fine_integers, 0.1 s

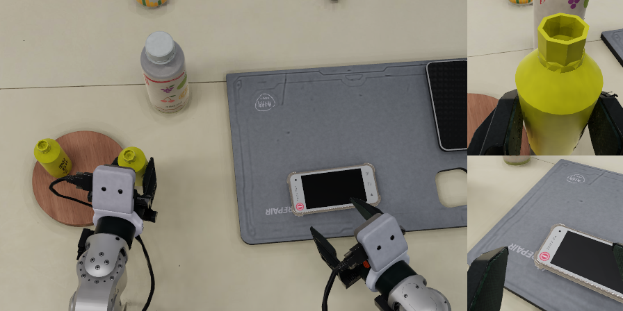R 267 -117 100, 77 54 -35, 58 -82 -1, 64. L 349 150 97, 93 -15 -34, -16 -99 1, 36. Camera 68 21 962, 32 0 -95, -1 -100 0
26720,-11692,10009,-22159,-6970,-15411,6359,34919,15007,9671,24877,-1952,17397,3581

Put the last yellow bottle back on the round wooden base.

26727,-11672,10024,-22155,-6972,-15428,6416,34909,19296,9127,25425,-1063,17606,0
